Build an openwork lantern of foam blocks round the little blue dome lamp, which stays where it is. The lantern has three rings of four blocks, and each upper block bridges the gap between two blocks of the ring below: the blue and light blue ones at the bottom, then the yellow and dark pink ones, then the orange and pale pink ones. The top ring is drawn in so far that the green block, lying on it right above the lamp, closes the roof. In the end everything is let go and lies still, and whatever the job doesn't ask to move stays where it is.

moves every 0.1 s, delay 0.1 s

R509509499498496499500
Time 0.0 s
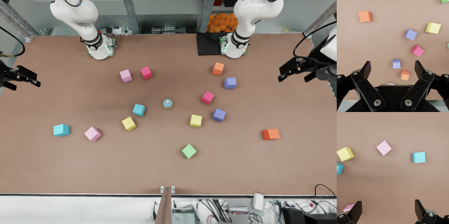C571 R359623316499600503401500483088e358566432 L607617320501600499400501503089e618566438

R518518499496492499500
R536534502496486499500
R550547509498483499500
R561555516499480499500
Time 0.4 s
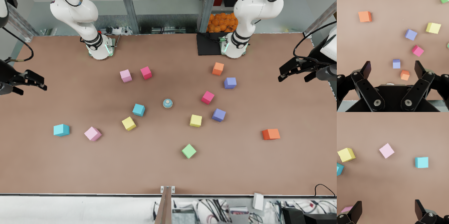C571 R364630314499600501403499475088e359566433 L607617320501600499400501503089e618566438

R564558520499478499500
R564558521499476499500
R562557522498475499500
R560556520498475499500
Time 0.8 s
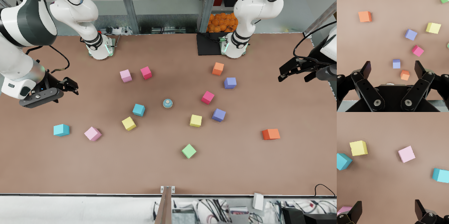C571 R384649317499600502411500454088e362566433 L607617320501600499400501503089e618566438

R560557518499474499500
R560558516499473499500
R561560512499473499500
R561562509499473500500
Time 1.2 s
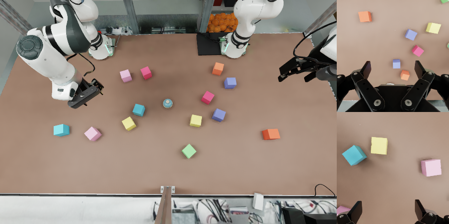C571 R401665323500600501424500435088e364567433 L607617320501600499400501503089e618566438

R560563508499474500500
R560563507499474501500
R560563506499475501500
R559562505499476501500
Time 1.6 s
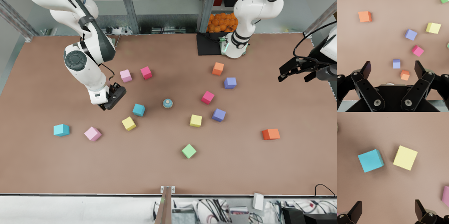C571 R421684327501600501444501417088e369570424 L607617320501600499400501503089e618566438

R558560503499478501500
R548555499499480501500
R540549494499482500500
R525538493499488500500
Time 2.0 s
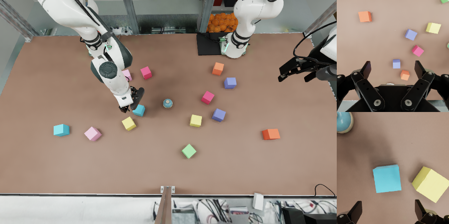C571 R439706332500600501465501406088e376577413 L607617320501600499400501503089e618566438

R514529495499493500500
R507515495499496500500
R504504494499497501500
R503498493498497501500
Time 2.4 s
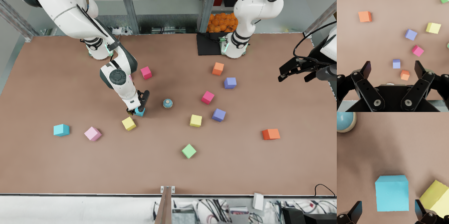C571 R443716333501600502471502404088e379582407 L607617320501600499400501503089e618566438

R503495493498497501500
R503496494498498501500
R503497494
R502497496
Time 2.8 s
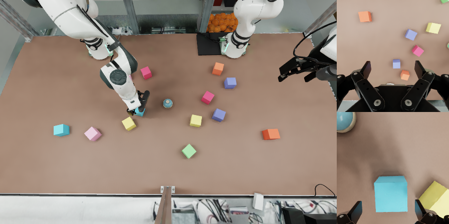C571 R443716332501600501472501404088e379583407 L607617320501600499400501503088e618566438

R501499497
hold
hold
hold
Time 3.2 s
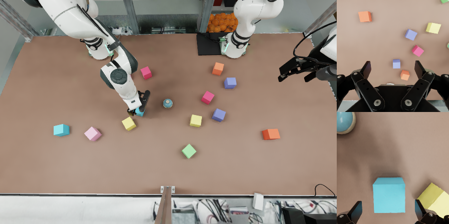C571 R444715331500600500473500404088e379583407 L607617320501600499400501503088e618566438

hold
R501511498 L500500500501500501500
R503521495
R504529495
R505534495
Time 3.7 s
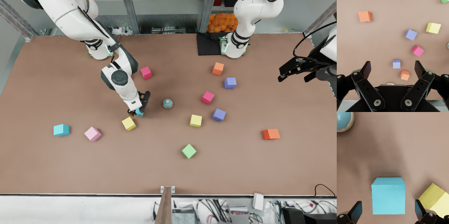C571 R443718331499600500474500403088e380584405 L607618320501600499400501503088e618566438

R503530499
R501524502
R500513502
R500504501
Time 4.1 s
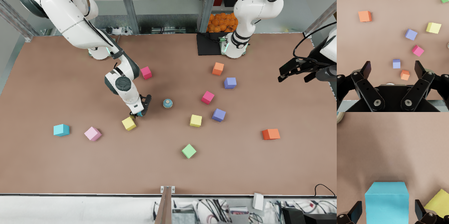C571 R444727331499600502474501403088e382589401 L607618320501600499400501503088e618566438

hold
R501497500
R501497501
R501497501
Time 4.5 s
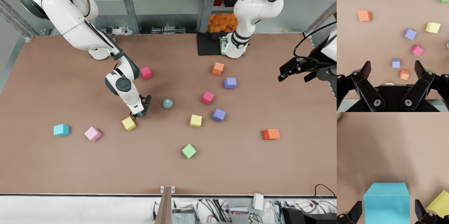C571 R444728331499600501474501403088e382589400 L607617320501600500400501503088e618566438

R500498502
R498498502
R497498503500501500460
R497498503500501500460
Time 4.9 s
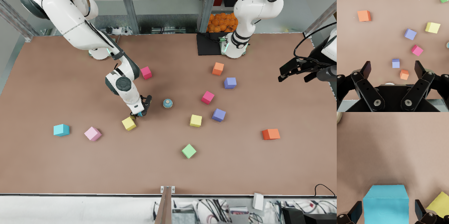C571 R445728331500600500473500404088e382589400 L607617320501600500400501503088e618566438

R497498503500500500460
R498497503500500500460
R498497502500500500460
R498498502500500500460
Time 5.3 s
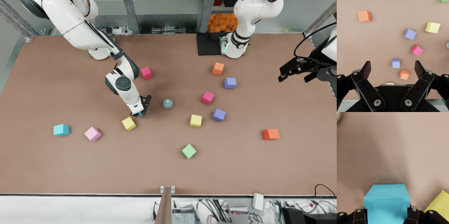C571 R444728331500600500473500404056e382589401 L607617320501600500400501503088e618566438

R499498501500500500460
R500499500500500500460
hold
hold
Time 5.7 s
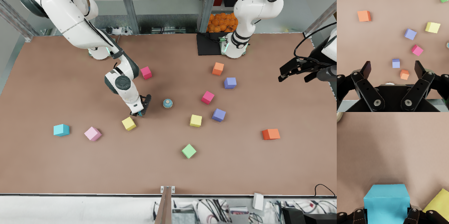C571 R444727331500600500473500404056e382588401 L607617320501600500400501503088e618566438

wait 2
R500488503 L495512498500502501500
R499477506 L491524495500504501500
R512463509500498500490 L483549496500506500500
R524453512501497500490 L476570497500507500500
R550454515502494500490 L470586501500509500500
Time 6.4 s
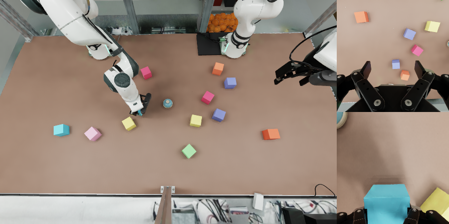C571 R445722331500600498474498404056e382586404 L605624319500600501400500507088e618566437

R570460516503493500490 L468593505499510499500
R585473516503492500490 L469593507499510499500
R592485516504491499490 L470591508498511499500
R595498514504490499490 L471589508498512499500
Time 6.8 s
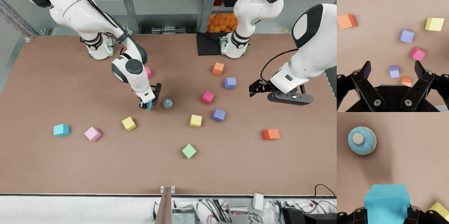C571 R459709336499600497481497402056e384583409 L597648319499600502401499515088e617566435

R595508511504490500490 L472589507498512499500
R592514508504490500490 L472589507498512499500
R590516505503490501490 L472589506498512499500
R580520502503491501490 L473587505498511498500
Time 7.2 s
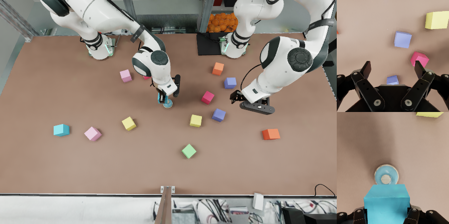C571 R486705344500600498492498400056e395590408 L587675320498600502403498526088e615568430

R570522500502492501490 L474586504498511497500
R554532494502495500490 L479576502498511497500
R540540488502497500490 L483567502498510497500
R523543486 L490550504498507498500
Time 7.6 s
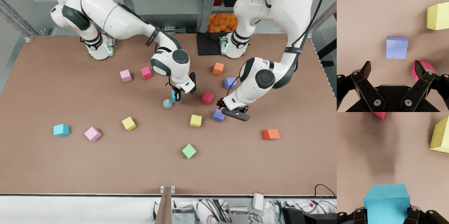C571 R508709349501600498502498400056e408604405 L579704322498600502406497535088e612574418

R511542486 L496536507497505498500
R501535491 L499518506497504498500
R496527496 L500506505497504498500
R498517497 L500499504497503498500
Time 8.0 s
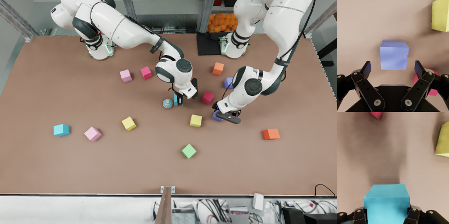C571 R511720347500600500501500400056e411613403 L577716322498600503407497538088e610579411

R499511498 L500497503497503498500
R500509498 L500497503497503498500
R500508498 L500497503497503498500
R499508498 L500498504497502498500
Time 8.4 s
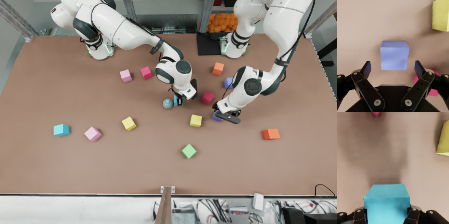C571 R510721347500600499501499400056e412613403 L577716322499600503408498538088e610579411

R499508498 L500498505
R500508498 L501497505
R500507498 L501496504
R501505499 L501496502
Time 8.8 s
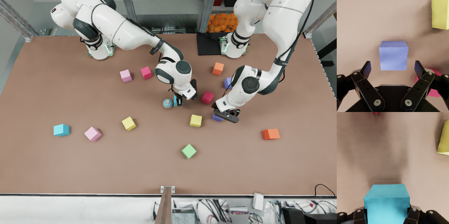C571 R510722347500600499502499400056e412614403 L577716323500600500409500541088e610579411

R501503499 L501497501
R502500500
R503498500
R503498500 L500502500
